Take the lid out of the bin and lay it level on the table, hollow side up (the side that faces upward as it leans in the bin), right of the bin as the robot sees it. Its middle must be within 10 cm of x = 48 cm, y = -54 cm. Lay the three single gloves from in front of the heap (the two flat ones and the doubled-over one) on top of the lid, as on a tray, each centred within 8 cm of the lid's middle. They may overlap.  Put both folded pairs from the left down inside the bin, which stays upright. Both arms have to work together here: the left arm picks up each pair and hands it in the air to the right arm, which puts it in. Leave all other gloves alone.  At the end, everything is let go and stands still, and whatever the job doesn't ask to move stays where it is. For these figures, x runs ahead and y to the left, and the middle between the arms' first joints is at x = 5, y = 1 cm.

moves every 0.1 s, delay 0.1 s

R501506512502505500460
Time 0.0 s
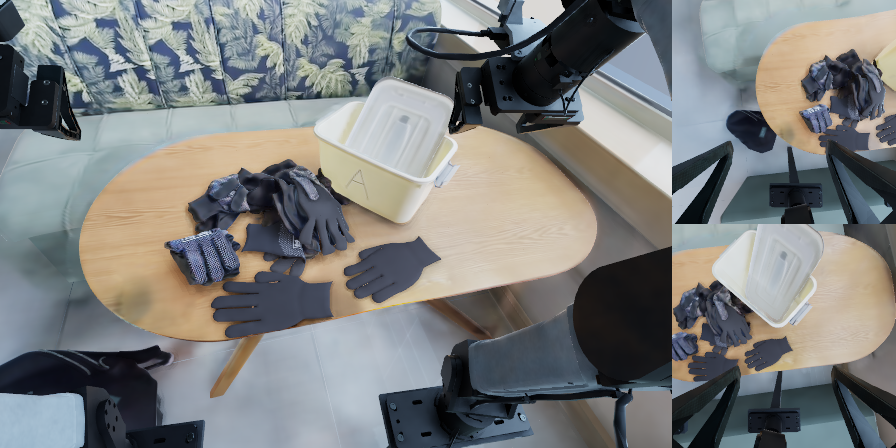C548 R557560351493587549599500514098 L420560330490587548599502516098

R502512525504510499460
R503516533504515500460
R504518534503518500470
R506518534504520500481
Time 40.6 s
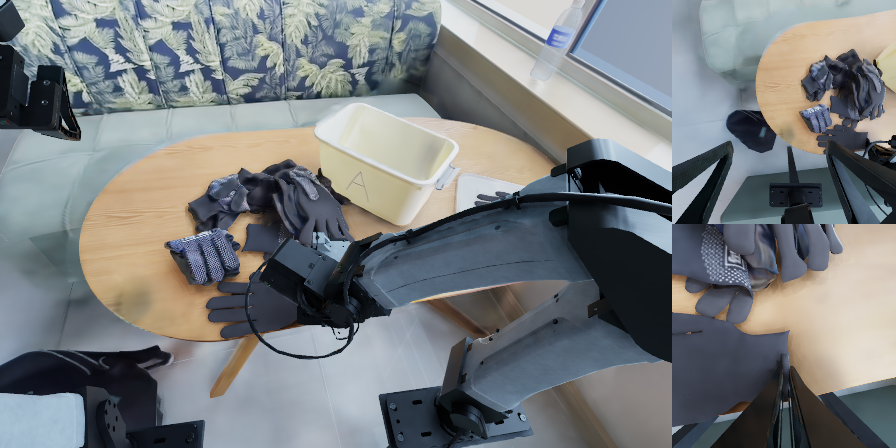C548 R507635325496586551600500507008 L420560330490587548599502516098

R504505497
R504505496498499498500
R504505496498499498500
R504505496
R517488498
R530470500498500498500
R537455503
R527443510503498505500
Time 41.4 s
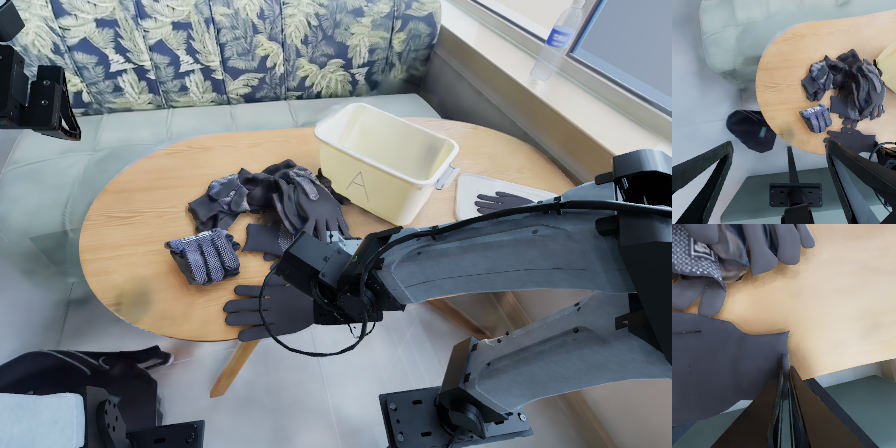C548 R516632323502589546600494506008 L420560330490587548599502516098

R527442514504497506500
R527440518505496506500
R531443520505495505500
R535446521505494504500
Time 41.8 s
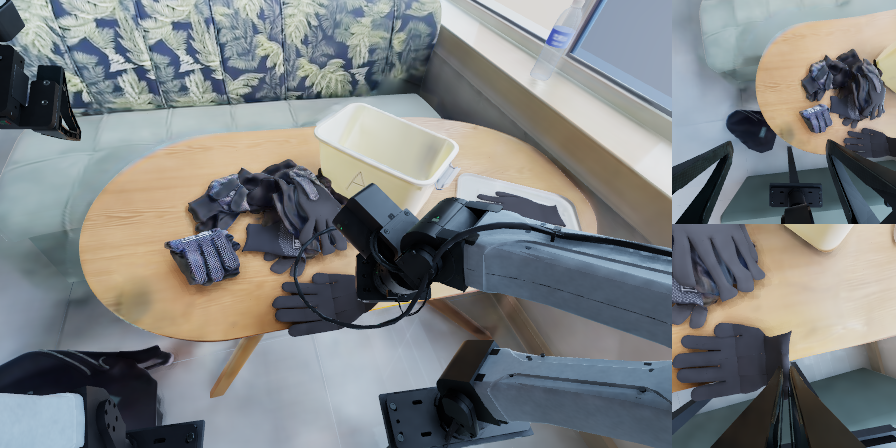C548 R531617325503589545600496502008 L420560330490587548599502516098

R532454519505492503500
R528459517506490503500
R524463515506490502500
R525463516506490502500
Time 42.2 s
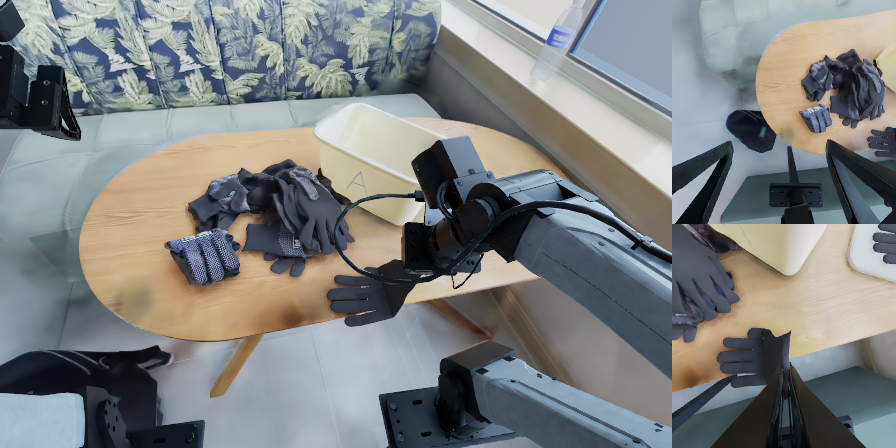C548 R545608330502590544600499499008 L420560330490587548599502516098

R525462517506490501500
R526463518506490501500
R525465520506490501500
R526467522506491500500
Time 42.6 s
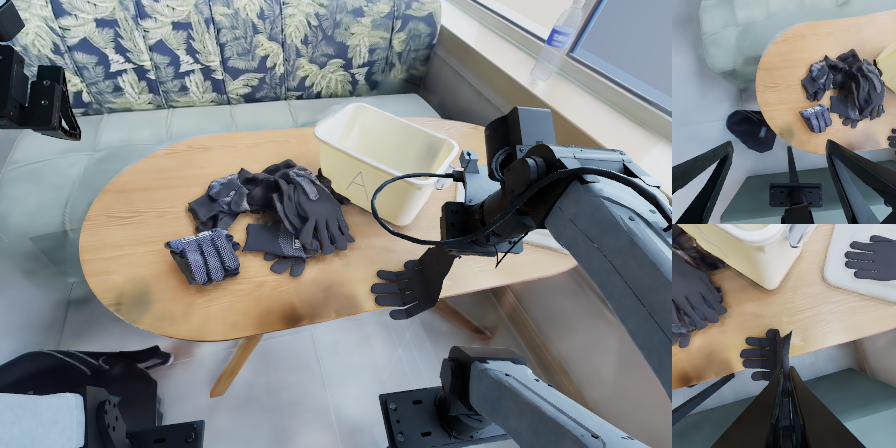C548 R557600334500590544600500500008 L420560330490587548599502516098

R526467523507491500500
R527468525507492499500
R528469527507492499500
R528471528507493499500
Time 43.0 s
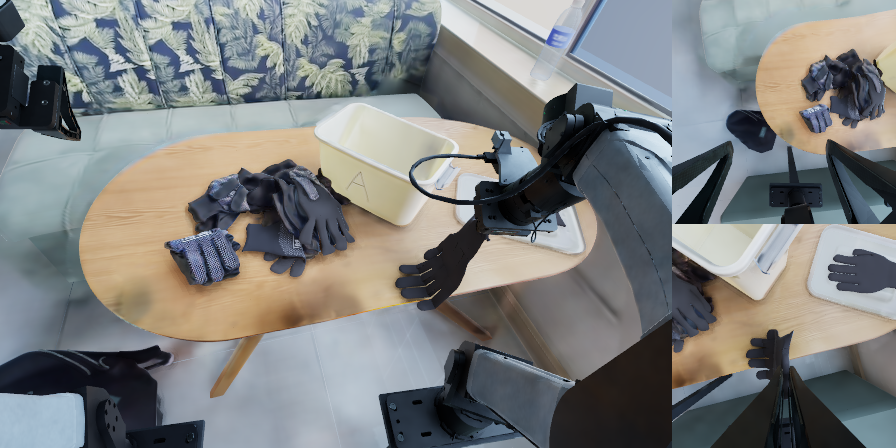C548 R568596340498590543600502502008 L420560330490587548599502516098

R528472530507494499500
R528473532507495498500
R528474533506495498500
R528476534506496498500
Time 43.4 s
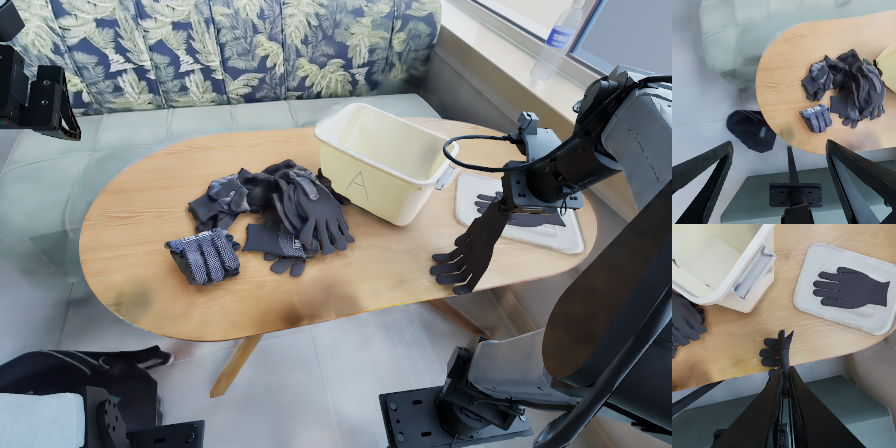C548 R579593348495590543600503505008 L420560330490587547599502516098

R528476536506497498500
R527477536506497498500
R525478538506500498500
R523478540506502498500
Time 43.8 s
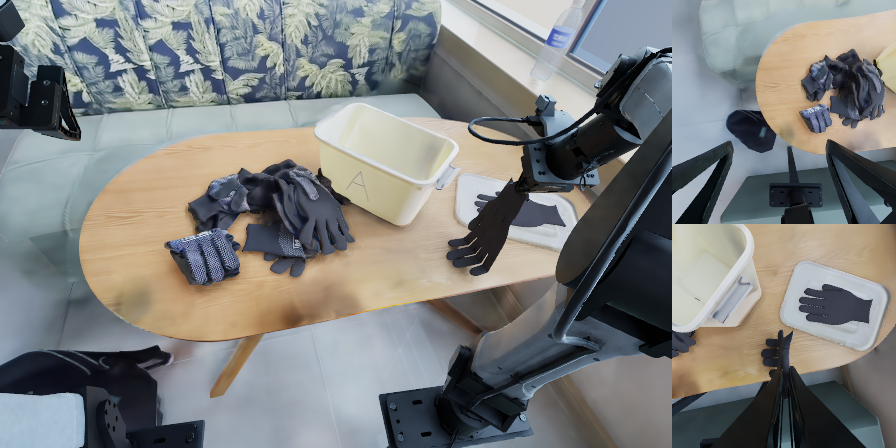C548 R589591359495590544600503506008 L420560330490587547599502516098

R521479540505504498500
R517479543505511498500
R513481545505518498500
R508482538504518498500
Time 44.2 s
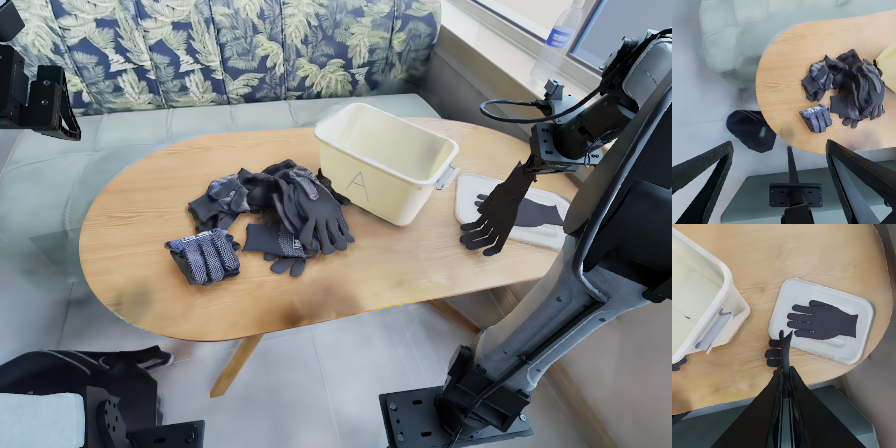C548 R595590371497589545600503501008 L420560330490587547599502516098

R510485536504522498500
R515487536504525498500
R526494529504521497500
R535499519504514498500
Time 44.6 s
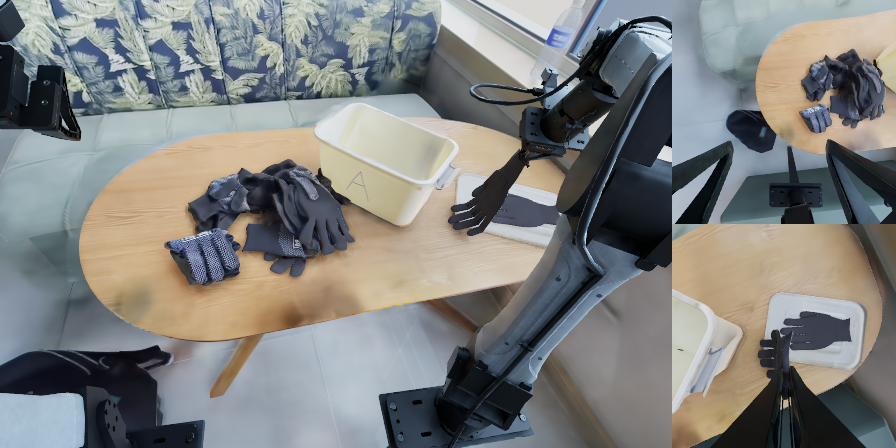C548 R598591381505589544599502484008 L420560330490587547599502516098

R539501511504508497500
R543501507505505497500
R542501505505502496500
R539502504504500496500
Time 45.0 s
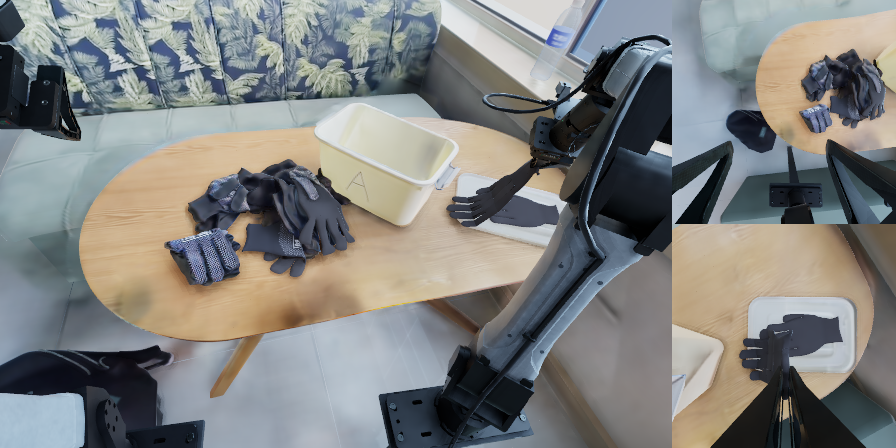C548 R610598383509590543596502474008 L420560330490587547599502516098

R537503505505499497500
R537505506505498497500
R536505506505498497500
R535507507505497497500
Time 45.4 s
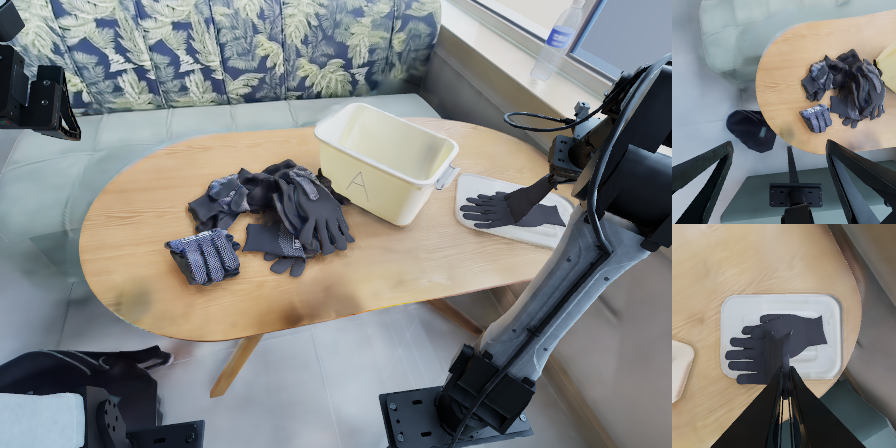C548 R622605381510590542596502472008 L420560330490587547599502516098

R534509507505497497500
R533510507505497497500
R530513507505498497500
R529515508505498497500
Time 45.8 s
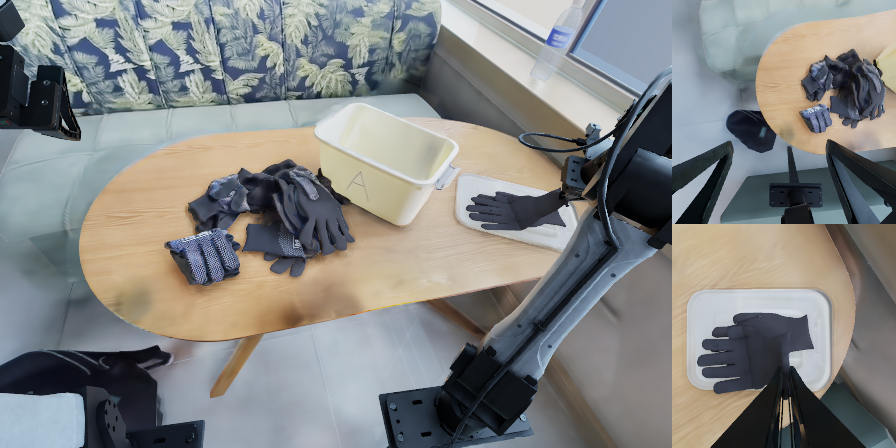C548 R633615380510590542596502473008 L420560330490587547599502516098

R525514508505498498500
R518508507504498498500
R514505508504498498500
R512502510505498497500
